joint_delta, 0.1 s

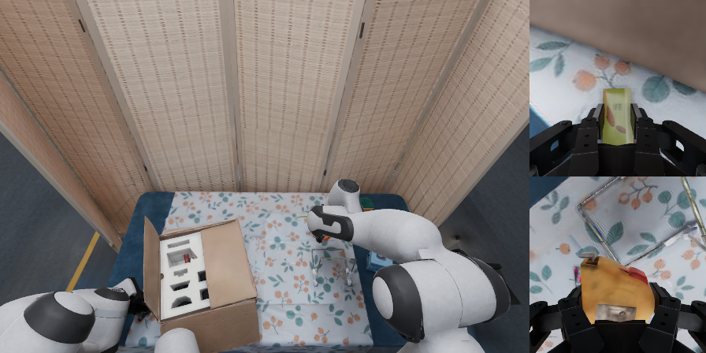R joints -4 8 10 -132 4 143 82, 531 -179 157, 5 7 -100, -84 55 0, 63. L joints 108 23 -52 -153 -24 156 85, 283 499 26, 30 -38 -88, -78 -63 1, 28. Camera -50 63 1132, 68 0 -74, 2 -100 1

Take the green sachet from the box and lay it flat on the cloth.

R500500500500500500500487 L508494493496496496503496
